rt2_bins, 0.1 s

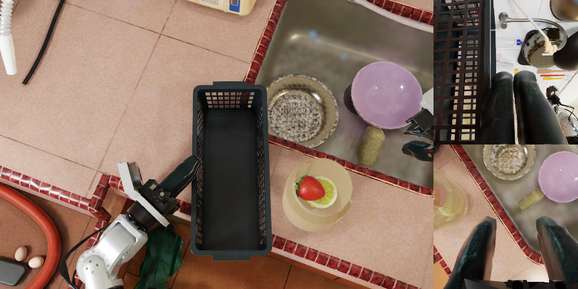R 341 -297 174, 39 30 -87, 59 -81 -1, 32. L 320 47 96, 74 -67 6, -5 5 100, 0. Camera 76 5 922, 32 1 -95, 2 -100 0

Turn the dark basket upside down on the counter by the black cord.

0 128 128 128 128 128 128 143 128 128 129 128 128 127 255
